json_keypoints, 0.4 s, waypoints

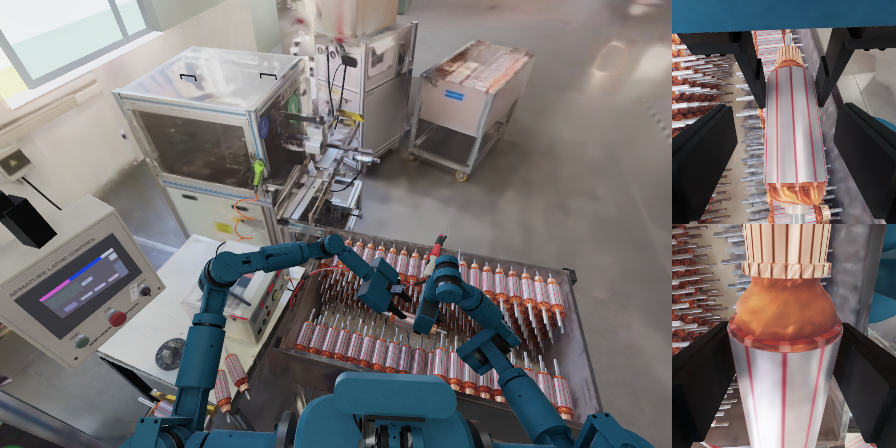R 417 -154 234, 2 6 -100, -95 33 1, 47. L 442 -103 282, -25 -71 -66, -94 34 -1, 53. Camera -116 59 1202, 70 5 -71, 5 -100 -2
{"right": {"points": [415.1, -162.0, 353.9, 448.7, -165.3, 234.0, 385.3, -143.5, 234.4]}, "left": {"points": [472.2, -18.0, 361.0, 407.3, -90.4, 281.7, 476.0, -115.5, 282.1]}}

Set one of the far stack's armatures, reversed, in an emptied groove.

{"right": {"points": [415.0, -162.0, 353.9, 427.2, -157.9, 234.1, 406.6, -150.8, 234.2]}, "left": {"points": [500.9, 5.8, 409.9, 436.8, -66.6, 330.3, 504.6, -91.4, 330.9]}}
